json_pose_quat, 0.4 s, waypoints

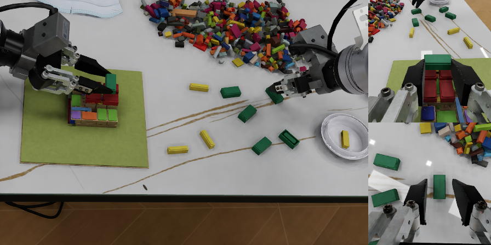R 643 -490 32, 50 20 -84, 38 -93 0, 31. L 621 -183 63, -10 -93 -35, -99 11 -1, 31. Camera -15 -13 854, 55 -28 -78, -16 -96 23
{"right": {"position": [0.643, -0.490, 0.032], "rotation": [0.055, -0.941, -0.183, -0.278], "gripper": 0.031}, "left": {"position": [0.621, -0.183, 0.063], "rotation": [0.421, 0.548, -0.613, 0.383], "gripper": 0.031}}

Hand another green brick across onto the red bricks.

{"right": {"position": [0.647, -0.489, 0.015], "rotation": [0.054, -0.942, -0.184, -0.277], "gripper": 0.028}, "left": {"position": [0.619, -0.183, 0.053], "rotation": [0.419, 0.551, -0.610, 0.386], "gripper": 0.026}}
